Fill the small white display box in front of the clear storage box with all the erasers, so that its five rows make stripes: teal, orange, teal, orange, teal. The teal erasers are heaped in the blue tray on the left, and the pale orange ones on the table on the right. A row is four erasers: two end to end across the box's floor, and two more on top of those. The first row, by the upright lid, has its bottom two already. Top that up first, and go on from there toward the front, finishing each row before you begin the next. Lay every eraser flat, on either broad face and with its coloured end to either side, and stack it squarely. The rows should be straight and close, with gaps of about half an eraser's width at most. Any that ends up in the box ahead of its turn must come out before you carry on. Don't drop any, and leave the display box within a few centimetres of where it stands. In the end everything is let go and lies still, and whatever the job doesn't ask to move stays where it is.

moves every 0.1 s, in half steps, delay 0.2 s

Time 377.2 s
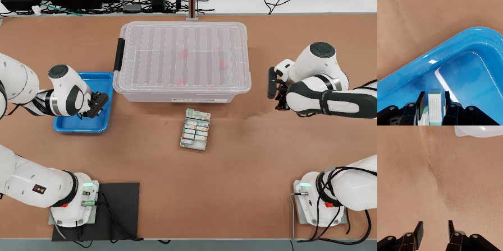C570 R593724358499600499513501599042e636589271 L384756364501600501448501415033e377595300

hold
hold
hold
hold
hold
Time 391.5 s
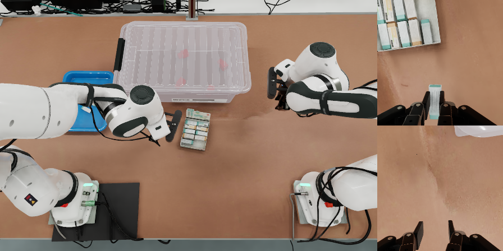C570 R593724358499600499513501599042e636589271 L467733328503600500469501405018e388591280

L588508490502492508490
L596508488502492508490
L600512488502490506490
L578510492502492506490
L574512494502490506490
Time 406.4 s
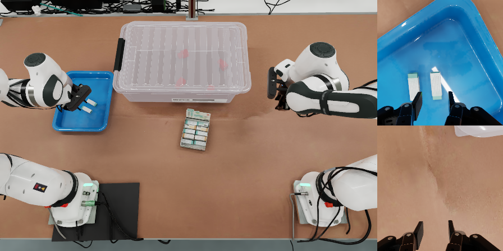C570 R593724358499600499513501599042e636589271 L367745368498600500447499415042e369592290

L502536498500492502500
L502534498500494502500
L502526498
L504522498
L504520500
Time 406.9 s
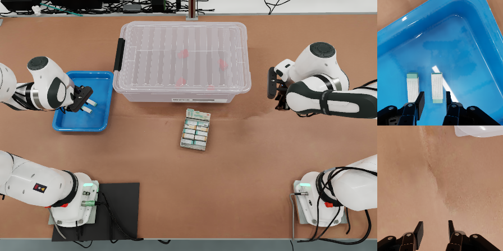C570 R593724358499600499513501599042e636589271 L367750368498600501451500413035e371593295

L506514500
L506514500
L508516500500500500500
L508518498
L506518494496500500500
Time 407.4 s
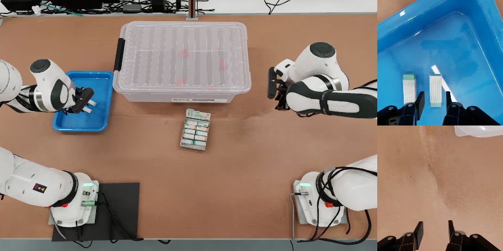C570 R593724358499600499513501599042e636589271 L367753368498600501453500412035e373594299

L506514494
L506510496
L506504498
L506502498
L506502498
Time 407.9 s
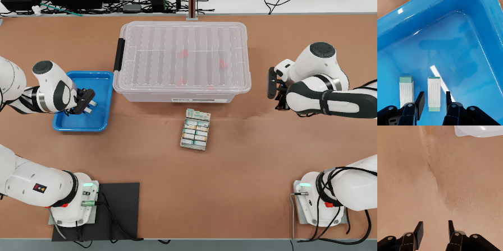C570 R593724358499600499513501599042e636589271 L367755368497600500454499411035e374595301

L506502498
L504502498
hold
hold
hold
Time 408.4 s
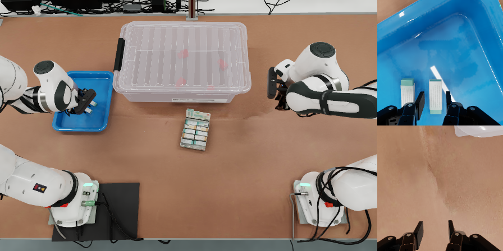C570 R593724358499600499513501599042e636589271 L368755368498600500453499412035e374595301

hold
hold
hold
hold
L502498498500500500465
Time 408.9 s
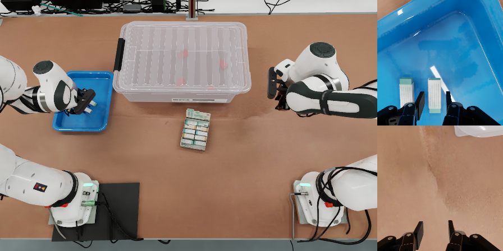C570 R593724358499600499513501599042e636589271 L367756368498600500453499412035e374595301

L502498500500500500465
L502498500500500500467
L502498500500500500481
L502498500500500500482
L502498500500500500482
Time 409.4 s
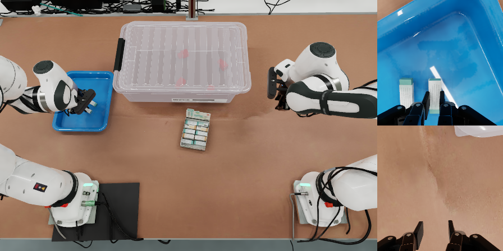C570 R593724358499600499513501599042e636589271 L367756368498600500453499412018e374595301

L502476500
L502452500
L522416488
L542382474504496498490
L566394458504494496490
L582418442506492496490
L590450428506492496490
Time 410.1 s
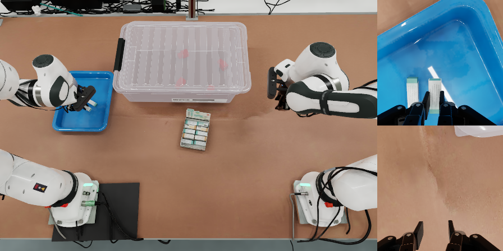C570 R593724358499600499513501599042e636589271 L370748368497600498453496412018e372593294

L570476436504494498490
L568486440504494498490
L568488444504494500490
L578486444504494500490
L566486454504494500490
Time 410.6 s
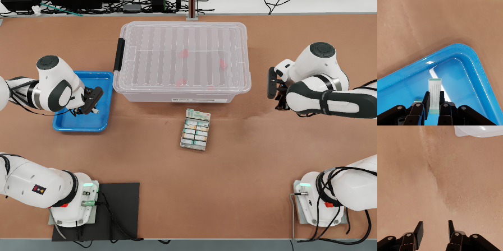C570 R593724358499600499513501599042e636589271 L384740359499600498456498410018e368590279

L568484454504494498490
L572484454504492498490
L582484450504492498490
L570484456504492496490
L574486458502492496490
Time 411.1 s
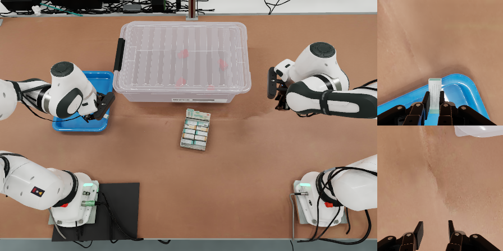C570 R593724358499600499513501599042e636589271 L397740353498600499458498409018e370589276

L574486458502492496490
L584486456502490498490
L568488464502492498490
L572488466502492498490
L576488470502492498490
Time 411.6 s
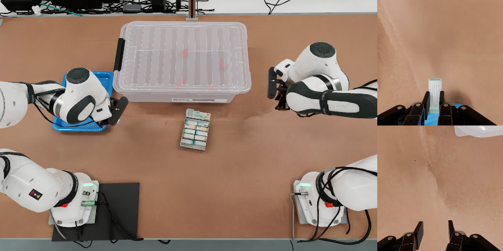C570 R593724358499600499513501599042e636589271 L412739347499600499460499408018e371589274

L588488470502490498490
L574490476502492498490
L578494476500492500490
L580498478498490500490
L590502476498490500490
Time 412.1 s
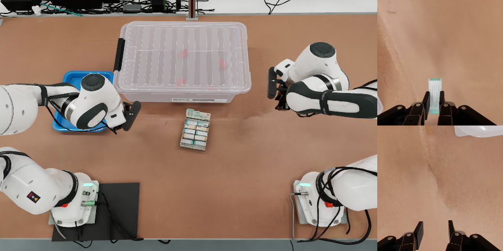C570 R593724358499600499513501599042e636589271 L425737341500600501462501407018e374589273

L576506480498492500490
L580508480498492500490
L584508480498490500490
L594506478498490500490
L578506482498492500490
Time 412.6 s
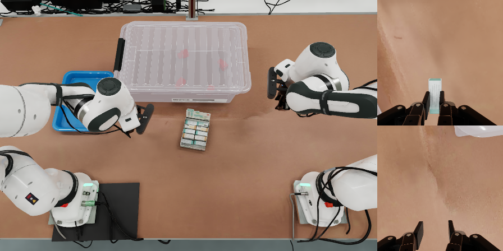C570 R593724358499600499513501599042e636589271 L439736337500600501465501406018e378590275

L582506480498492500490
L584508482498490500490
L594506480500490500490
L576506484500492502490
L580508484500492502490
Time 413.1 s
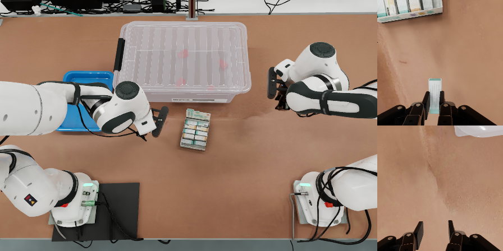C570 R593724358499600499513501599042e636589271 L454736334501600501469501405018e384591279

L580510486502492502490
L582510488504492502490
L590510484504492500490
L596512482504490500490
L574512488504492500490
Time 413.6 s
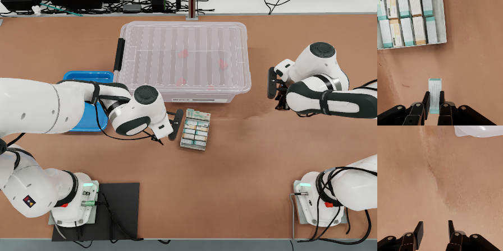C570 R593724358499600499513501599042e636589271 L468736330501600501472501404018e390593284

L572514490504492500490
L570514492504492500490
L570514492504490500490
L572516490506488500490
L566518490506488500490
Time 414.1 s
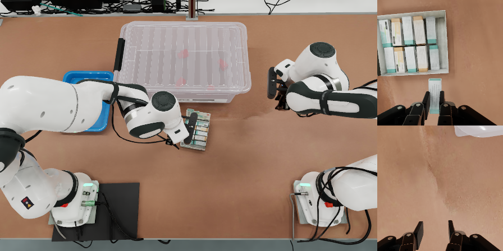C570 R593724358499600499513501599042e636589271 L482737326503600502476502403018e397595288

L560520492506490500490
L540518498504492500490
L534518502504492500490
L528516506506492498490
L524514506506492498490
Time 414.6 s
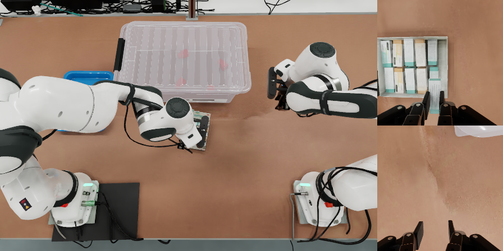C570 R593724358499600499513501599042e636589271 L492740323503600503482504402018e403598291

L524516506506492498490
L522518506506492498490
L522520508508492496490
L520522508508494496490
L518524508506494496490
